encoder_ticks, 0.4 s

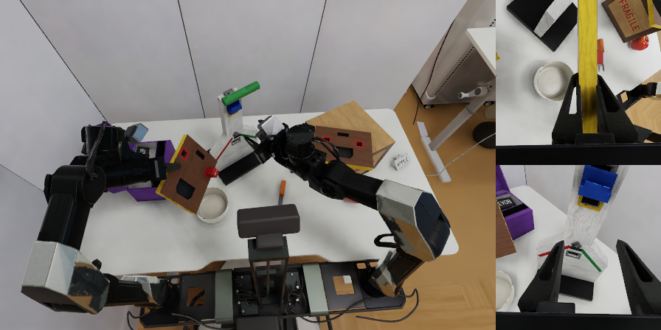R joints 48 100 -78 -11 -10 -10, 353 18 279, 78 59 -21, 63 -75 23, 56. L joints -7 84 -97 62 -31 -9, 259 225 271, 47 -61 -64, -31 -79 53, 16. Camera -85 49 829, 52 -1 -86, -5 -100 -2
2595,3186,1158,1926,1930,1936,56,1964,2999,948,2752,1693,1946,16

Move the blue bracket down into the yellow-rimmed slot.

2615,3263,1063,1866,1856,2075,56,1963,3003,949,2752,1693,1946,0
